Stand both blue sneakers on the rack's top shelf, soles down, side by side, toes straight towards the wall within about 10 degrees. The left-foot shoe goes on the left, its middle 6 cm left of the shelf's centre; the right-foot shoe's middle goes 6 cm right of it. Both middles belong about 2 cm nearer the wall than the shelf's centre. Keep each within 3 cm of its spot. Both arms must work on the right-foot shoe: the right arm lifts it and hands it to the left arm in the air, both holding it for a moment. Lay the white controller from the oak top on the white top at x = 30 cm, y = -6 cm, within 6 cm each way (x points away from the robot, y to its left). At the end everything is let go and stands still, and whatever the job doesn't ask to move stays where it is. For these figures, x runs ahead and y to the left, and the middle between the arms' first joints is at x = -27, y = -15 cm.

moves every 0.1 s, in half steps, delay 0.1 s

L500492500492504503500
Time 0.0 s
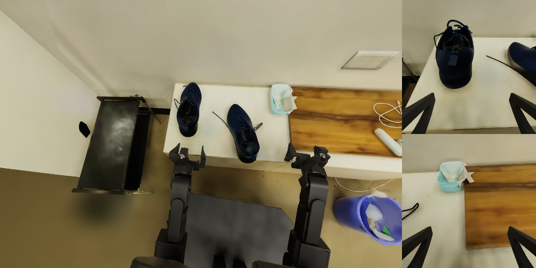C570 R599681297515538591599502483099e589692180 L481678299514535593599499486099e451689187

R494502501 L498486500487506506500
R494502501 L495458507484510511485
R496502501 L493446507476514514485
R496502499 L489434518474514517479
R496500499 L488434522471512519489
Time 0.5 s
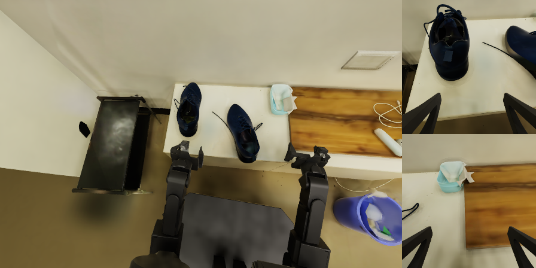C570 R599681297515538591599502483099e589692180 L481674298518560578597501476079e444686202

L487448541472502523485
L488462557474492525492
L494490568472482525491e251204787
L463520569464478549500e294126800
L449534580458462550493e410110788
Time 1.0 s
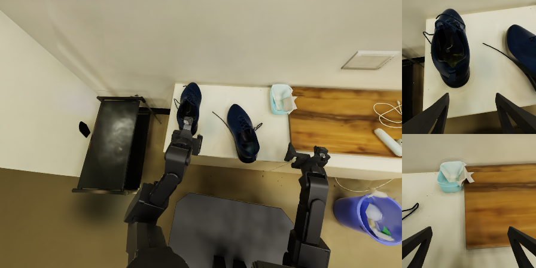C570 R599681297515538591599502483099e589692180 L486663309514574565596505474059e427666242

L424544590453446557500e489126754
L385546607453432569494e535146715
L356536627456420577500e574178678
L349522636463418578494e601226639
L360502638472424574500e620278607
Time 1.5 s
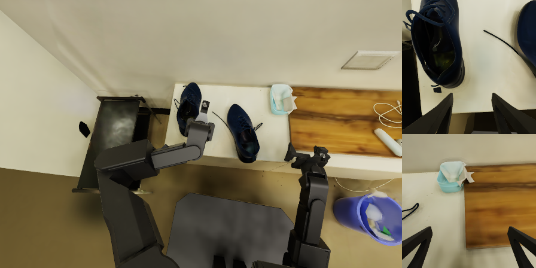C570 R599681297515538591599502483099e589692180 L487672319485592537596522485050e428624277

L397482621486442557500e612348572
L441474593498466537500
L470496540498484514500
L485514509499494506500
L494512499
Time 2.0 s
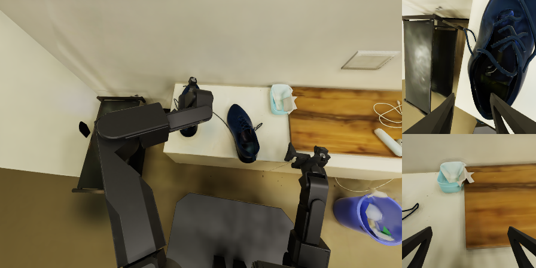C570 R599681297515538591599502483099e589692180 L474668336454586522589546508047e443600288

L495512497
L496512499
L496512499
L496508499
hold
hold
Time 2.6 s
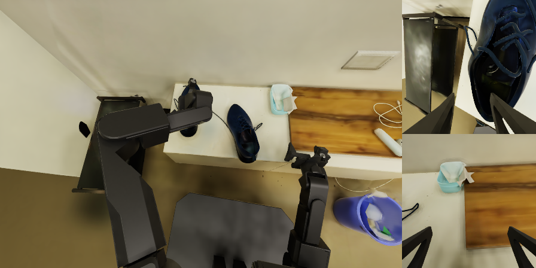C570 R599681297515538591599502483099e590691180 L474670336453586521588546509047e443601288

hold
R492494499498492498500 L492516503
R485486496495482495500 L483532507
R477470494490468490490 L471550509
R470458493487458486490 L466552512e491524497
R465440496491452483486 L460552515500494498500e493518497
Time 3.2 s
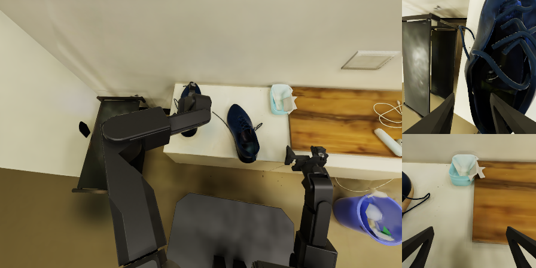C570 R593679295497546589600498504089e598689182 L472680337454586521589545507047e443606288

R462438494491448483492 L452546518
R459446495489448484488 L455548512500494500500
R461454497487448482493 L460548505498494498500
R455462498487446482490 L475518508500494498487
R457472499487448482494 L487498506502494498487e500488500
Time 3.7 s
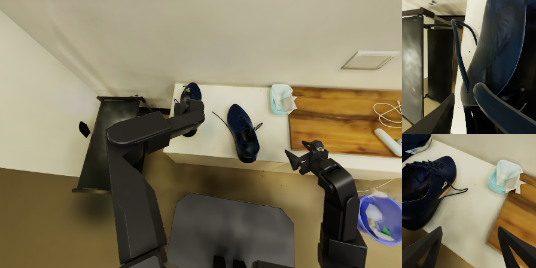C570 R580666291463558573585490551071e620679194 L464690340452585521588548507042e442612288

R457486499483450485491 L493492505502496498460e500482502
R458494501481450483495e573422581 L491488506502500502468
R456502502483448483493e570414585 L494494503502500500481
R462510501482448479500 L501496504502500500491
R456518504479450483494 L496478501500500500491
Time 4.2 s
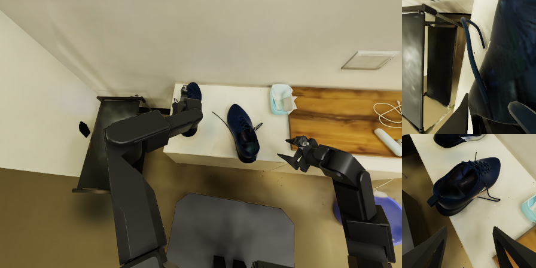C570 R568663289445573540550490586057e634662213 L463690340452585520588547509011e441610287

R448516505481450485500e514424601 L494460501500500500491
R444512508481450485494e504416607 L478436500502504500491
R452514504480448481500 L454414506506506499491
R459516509483454483495 L423418503506506499491e427426468
R446516507481456487500e464432598 L413434499504510499491e422436459
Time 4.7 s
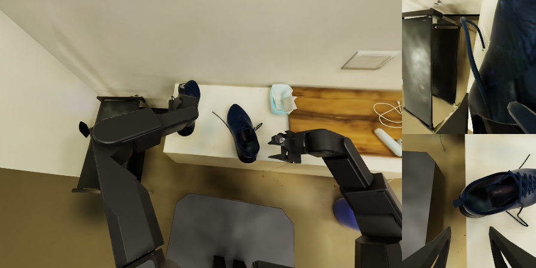C570 R555666288445584501504501600049e634646235 L456678340453585523588547505010e435603285

R456512506486466490500e473428580 L428456492500508500491
R484508511492478487500 L446468495504506499491
R493506507493492495500 L476478502
R493508505 L497482505
R497502505e499490506 L503484506
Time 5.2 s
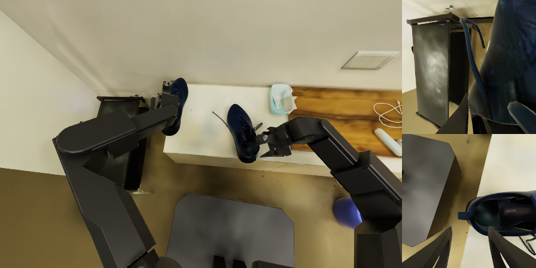C570 R549667288451586486486509599047e629637248 L445674337454586524588547501010e424596279

R499502504e501488506 L501484506
R501500506 L501486506
R501500504 L499484508
L499488506
L498494502
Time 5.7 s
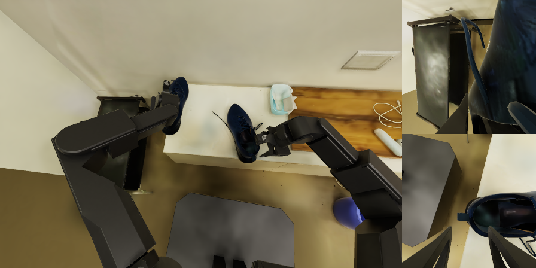C570 R549667288451586485486509599047e629636248 L445672338455585525588547501010e424595279

hold
hold
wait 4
R489520498 L477500496
R479540494 L454500490
R463560484e483522505 L409502479
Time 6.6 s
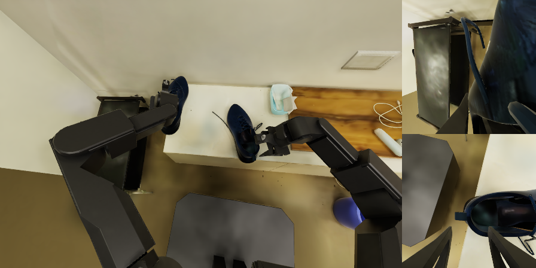C570 R548670289452587488487507599047e628637249 L442672338455586526589546500010e420595275

R451574476497496505500e477524506 L382504476498496502491
R464570478 L361504469498494502491
R464560480 L354504468500494502491
R475538482494498501486 L347500470502492502491e427510419
R486516488494500503486e497494507 L343500471501490504491e436512422
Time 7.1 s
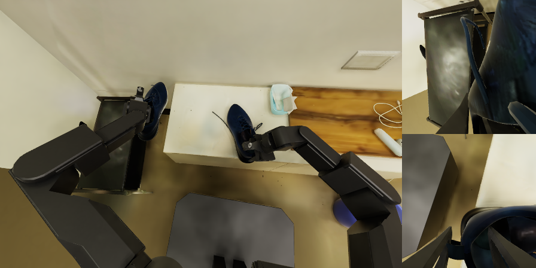C570 R540684286452586486486508599041e624641249 L411673331455585526588547498010e405594261

R495502497498500502460e505480507 L344506468500490500491
R502498500502498498468 L346510468500492502491
R504500499500500500482 L344514468502490502491
R504498497500500500483 L340522469500490502491
R502500498500500500483 L342534465498490502491
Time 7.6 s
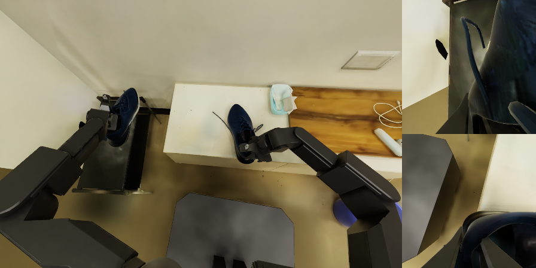C570 R538684285451586485486509599018e624640250 L377676325455586526589546500010e395596247

R502500498500500500483 L339540463499488504491
R503480491 L336550457497488507491
R501460484e519466505 L336556455497488507491e513550526
R495434483506502499490e525450506 L357566462495488507491e526570546
R486414488512504500490 L388572477499490506491
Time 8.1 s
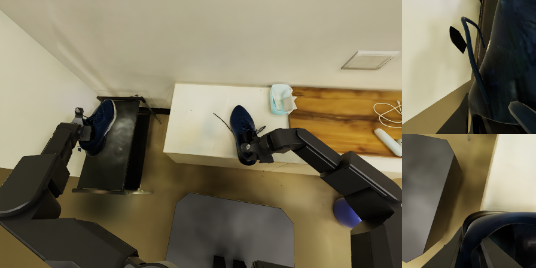C570 R540681283453587485490512599018e626637250 L342690316454586523588547502010e396604249

R478426504518508501490 L434564493501492506491
R479450518522512498490 L462558492501492506491
R483464531524518496490e502478510 L476532492501494504526
R481464532522518498490e498476513 L482508491501494504526
R485466529524514496490 L488500490500496502522
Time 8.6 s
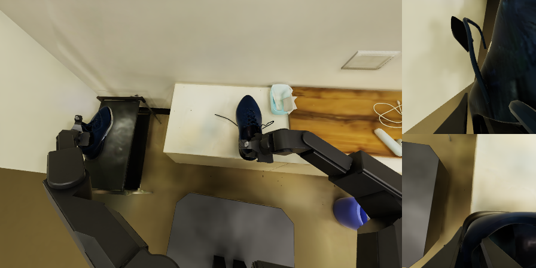C570 R537671289455589505506497600018e628632251 L335700317452584524587548505031e404618259

R484474527522514496490 L499508492498498498505
R480474526520516499490 L501510494
R477470528520516499490 L499506496
R470468526520514499490e479488522 L515490491
R466468524520514501490e478486524 L526470487
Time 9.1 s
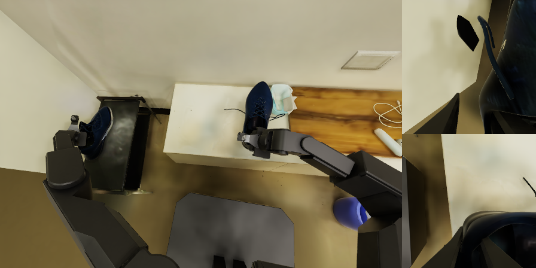C570 R538668298463589528525481595018e627631253 L334699316450584522587550507035e402614256

R472466527524514496490 L544434482499506496500
R472472525522514496490 L549416479
R468472524520514497490 L583420490499510492500
R470472524520514497490e468484528 L602428505498512490500
R470474526520514499490e469478530 L633438532502514486500
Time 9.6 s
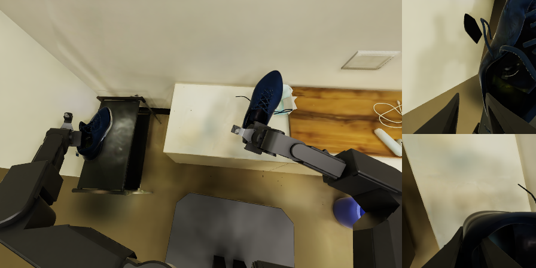C570 R536665305474585546539466585018e623630256 L342681310450584520586550507035e391599241

R474470527521512494490 L651444551504516485500
R472472523520512497490 L656446556504520485506
R472472523518510497490 L653444553502518486506
R478482512510504498490e477474522 L647442550502516487506
R483486505e487466519 L652444557504518489500e508510525
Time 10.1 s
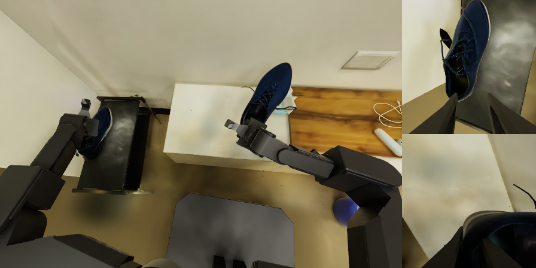C570 R533661311485578561549452573018e617628261 L377666319462590523592539500041e389595236

R488486502 L657446552502520487500e512514532
R490488502 L658454546502518486500
R490486504 L652460536500516488500
R490486504e496470511 L655452540502518486500
R490488502e496466511 L657450538502518486500
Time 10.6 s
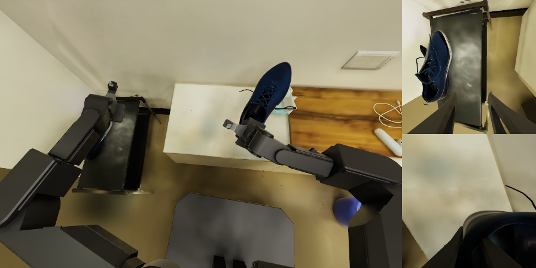C570 R532660312484578561549453573018e616624262 L412655329474593527595530489042e394596246

R494490503 L654452534502516487500
R493502497 L657456528502518487500
R495502497 L659456525502518487500
R498504498e499480504 L656456524502516487500
R500504498e499474506 L656458524502516486500
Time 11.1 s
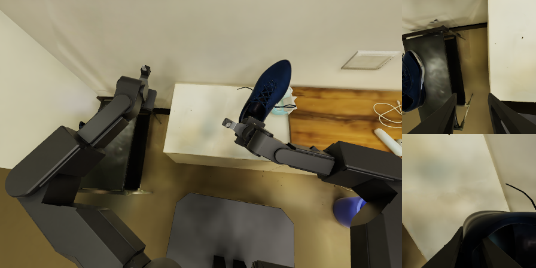C570 R532659312485577562548451573018e615621264 L444646334485595529596520481042e403595260

L654458522500518486500
R502494500 L652458520500516488500e579466569
R500494502 L650456523502514487500e587460566
R503494504 L641456526503514493500
R503498504e501474506 L640468522498512490500
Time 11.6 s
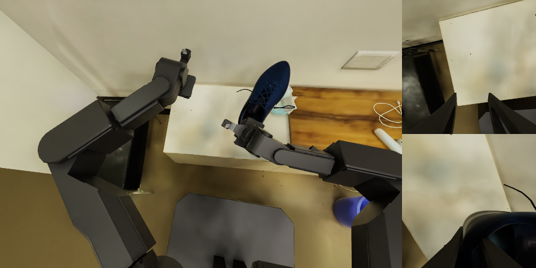C570 R531660312485577562548451573018e615618264 L485635339502595530594508468042e424590277

Re499474506 L642468524498510488500
L643464518500510488500
R501506496 L642462512502508487500e604464537
R499504496 L626482480501508492500e586466526
R499504496 L603498460504504499500
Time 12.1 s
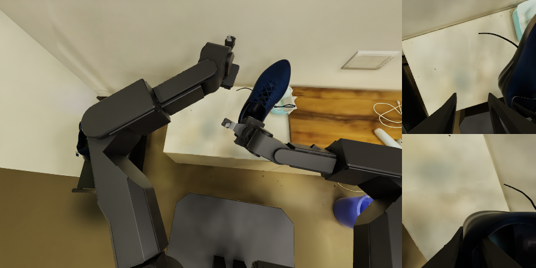C570 R531659312485577562547451573018e614615265 L520628340515595528592497461042e445587288

R500506498 L584524435
Re497480505 L577540416498508502500
Re497478505 L564540422497510505500e544490509
R502494502 L550534435499508504500e539482505
R499490504 L521514470503504506500
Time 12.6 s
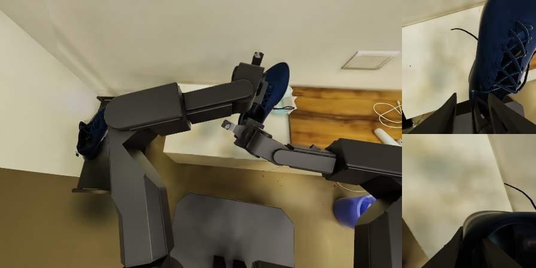C570 R531661311485578561547452574018e614613266 L535635325515595527592496461042e456586291

R499490506 L510498488502506502500
R501492506
R501494504
hold
hold
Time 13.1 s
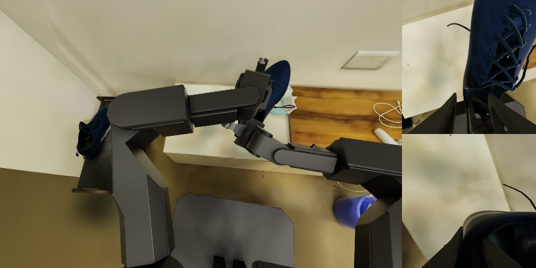C570 R531660312485577562548451573018e614613266 L536635323516595528592497460042e459584291

hold
hold
hold
hold
hold
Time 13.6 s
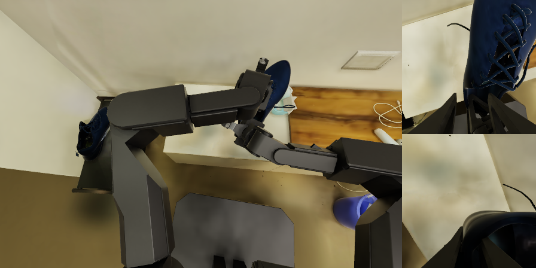C570 R531660312485577562548451573018e614612266 L536635323515595528591497459042e459585291

hold
L500518500503500504500
L500536498505500507500
L504558499505502507500
L510572500503504506500
L507572505
L506560509
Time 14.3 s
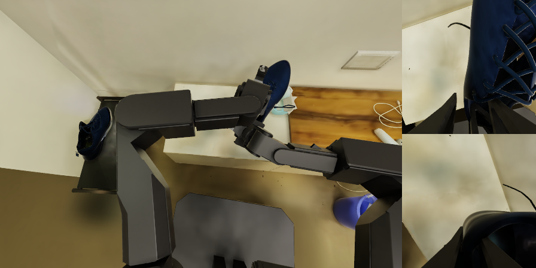C570 R531660312485577562548451573018e614612266 L537646324512594531590503457042e461588292

L502530514500498502495
L499516508498496502495
L501506504
L501504504
L501504504
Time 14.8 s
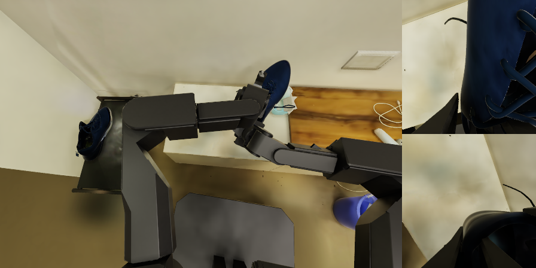C570 R531660312485577562548451573018e614612266 L538649325511594531591503458037e462591292

L499504504
L500504502500500500464
L500504500500500500464
L502504498500500498478
L504498497500500498480
R498496502 L502498498500500498480
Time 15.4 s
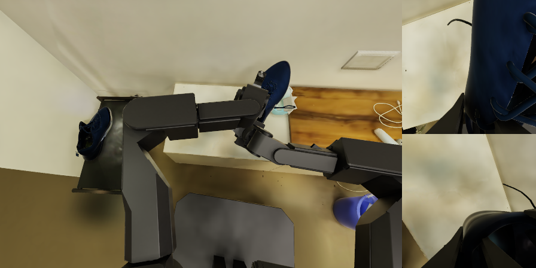C570 R532660311486578561547451573018e614612266 L537650326510594531591504458022e462592292

L502498500500500498480
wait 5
R498498500500500502518
R498498500500500502518
R500500500500500500516
R501512492 L509492494502504500492
R501514492 L511490494502504500493
R501514492 L511490492502504500493
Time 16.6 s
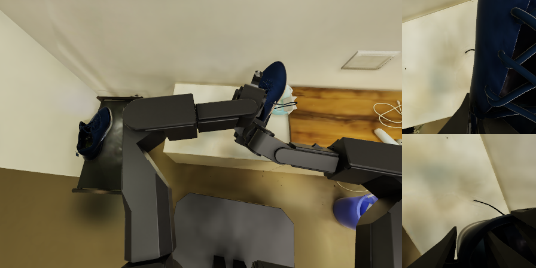C570 R532658313484576563549451572035e615612265 L536651326510595531592503461008e462593293

R499512492 L511490492502504500493
R499510494 L511492494
R497508496 L511492494
R501492480503498495500 L509492494
R504474465509498492500 L509492494
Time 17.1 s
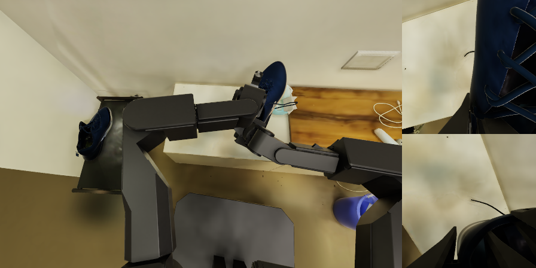C570 R533658312486576563549450571035e615611266 L536651326510595531592503460007e462593293

R504466428514496487500 L508492497
R507468401520496484500 L501494506
R547500396506498489500e528472487 L470498513500496502495
R588526410495502495500e570478461 L446502517497492505495
R645522446491512495507 L404512521493488509495
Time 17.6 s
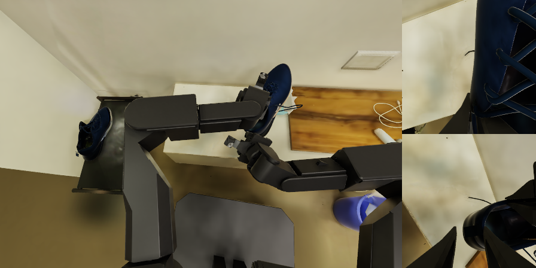C570 R536651296490568572546439564035e618608264 L538650324511595530590503457007e461592292

R658520462488516500507 L374520524494486513495
R660516472486518502509 L349526520491484518495
R652514476486516502505 L343528517489482518495
R656512485490520502506 L342526513491482516495
R657510491490522504500 L341528509491484516495
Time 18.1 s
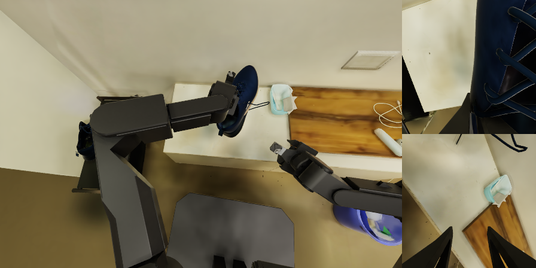C570 R575656289497575566555446564046e647602236 L506654328498597523594510467007e442590287

R658516497489522504500 L338528502489484516495
R666518508488526502500 L339528498491484518495
R667520516488528502500e538492392 L340528491493484516495
R666522518488528502500e527498410 L341528483491484516495
R667530518487530504500 L339528475490484514495e427484442
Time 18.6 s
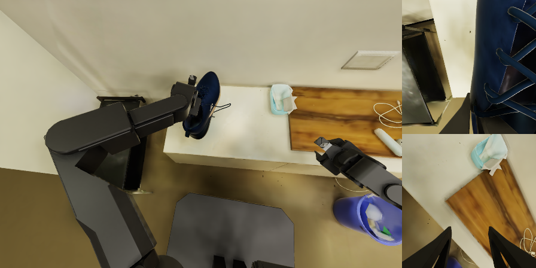C570 R609659290501580560565454560048e660597209 L471659327486598515595518475007e422588276

R669536513485530505500 L341528473490486514495e431484439
R671534515487532504500 L340526469490486514495
R673530515486532502500 L342530469492484514495
R671528515486530502500 L338530467490482514495
R673524515487530504500 L334530468490482514495
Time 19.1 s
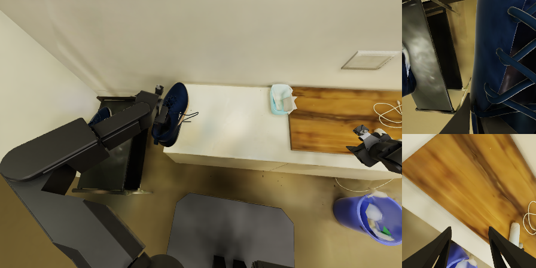C570 R640666293506586550576464554048e662597201 L441664322477597508595524479007e408587263

R673526513487530504500e497516517 L334528468493482516495
R673528513488528502500e494522534 L334528466491480516495
R651540506490522504506 L335530464490480514495
R641546496490518502506 L336530466490482514495e465524451
R616546480491514497506 L340540469492482512495e473530462
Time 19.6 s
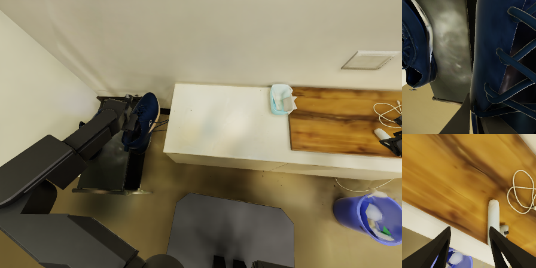C570 R678671298508590543586472543053e661599207 L404669316466594500593533484007e398589251

R592540478493512497500 L351554471493482509495
R547532476492506499500 L367558483493486509495
R520526484492504499500 L378558489495488507495
R504518487494502499500 L398556485493488507495
R498518490494500499500 L420552483493490507495
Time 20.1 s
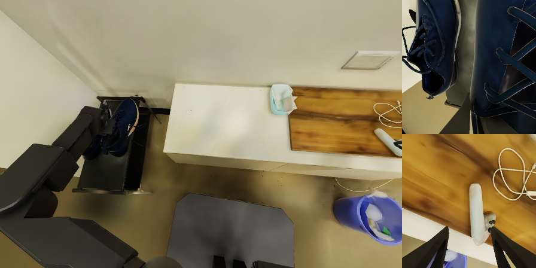C570 R690674296511590542588471539055e660600211 L380679315465594497593535489007e396594249

R496518490 L453532486495494505495e504522510
R498518488 L469514485495494507495e500516500
R497514492 L482506489499496504495
R499508494 L483504487
R500504498 L481504485496496503495
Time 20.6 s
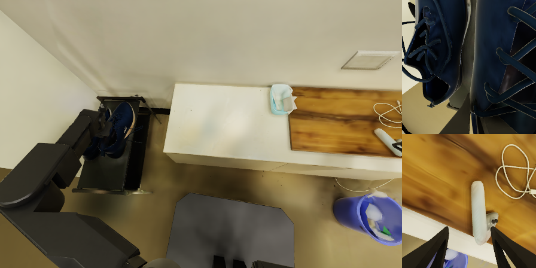C570 R690675295511591540587472540055e660600212 L375685315464593495593536490007e397597252

L483506485496496503495
L486504488
L490504492
L491500493
L491500495
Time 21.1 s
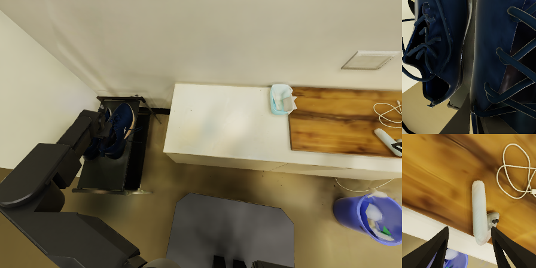C570 R690676295511591540587472540055e660600212 L374685314463593494593536491007e397597252

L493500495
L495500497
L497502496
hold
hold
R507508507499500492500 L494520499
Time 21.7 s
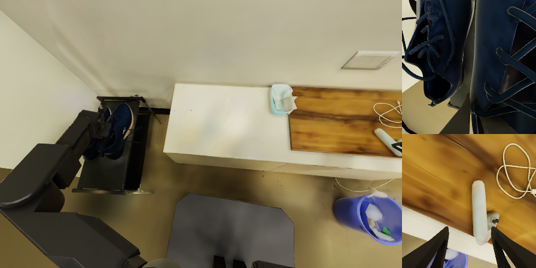C570 R690676295511591540587472540055e659601212 L373685314463593494593537491007e397598252

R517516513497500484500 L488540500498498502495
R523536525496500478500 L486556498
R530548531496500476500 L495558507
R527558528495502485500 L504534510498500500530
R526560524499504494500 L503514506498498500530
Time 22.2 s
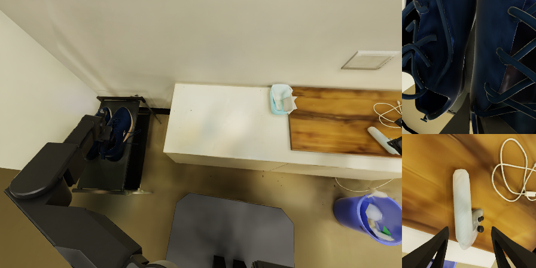C570 R693685302524590537582460542055e656604221 L368693314461592493592538494011e399602255

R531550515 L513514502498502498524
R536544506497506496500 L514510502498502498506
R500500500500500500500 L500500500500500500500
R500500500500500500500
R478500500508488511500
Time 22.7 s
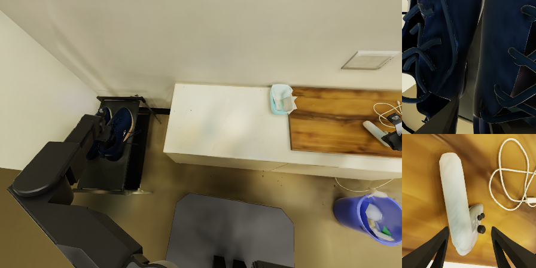C570 R690689307520589540581461544055e652608230 L368694314461592493592538494035e400602256

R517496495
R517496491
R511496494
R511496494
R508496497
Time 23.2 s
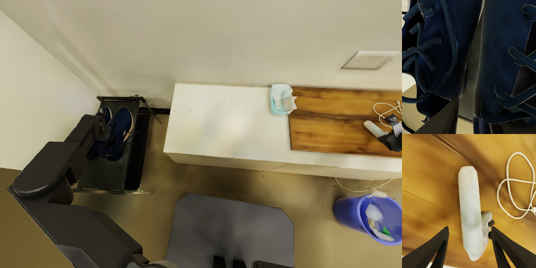C570 R691689307520589541581461544055e653608228 L368694314461592492592539494035e400602256

R506498497
R506498497
R499496508499498494500 L508480501
R491496520500496488500 L517458503
R482502536502494487500 L532426511
R473510541500490490500 L538408510
R476522539499492494500 L557400510
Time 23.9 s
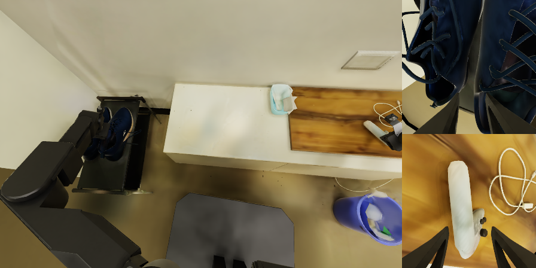C570 R693689309529586541577453544055e651609230 L371682314460591490592540495035e398597253

R483528533 L571402514
R503530516 L598416515505506495500
R512528508 L614428513506506497500
R507520507500502498489 L599448507504508497500
R497514507500500498489 L578460507504508497500
